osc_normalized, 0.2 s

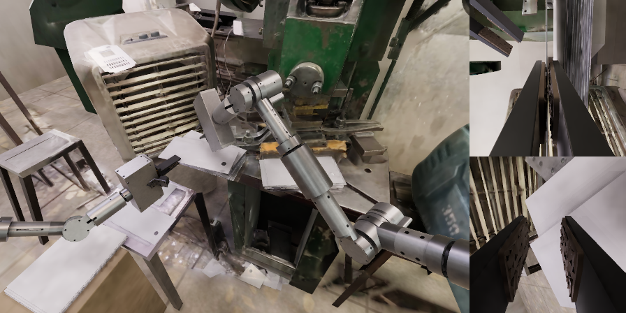R 659 97 132, 60 38 -70, -60 -36 -71, 22. L 588 179 76, 78 -62 1, 3 1 -100, 1. Base. Head 0 42. Camera 82 -2 544, 74 0 -67, -1 -100 0

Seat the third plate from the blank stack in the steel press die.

[-0.051, -0.052, 0.020, 0.011, -0.026, -0.010, 0.44, -0.022, -0.050, 0.033, -0.009, 0.013, 0.012, 1.00, 0.000, 0.000, 0.000, 0.000, 0.000]
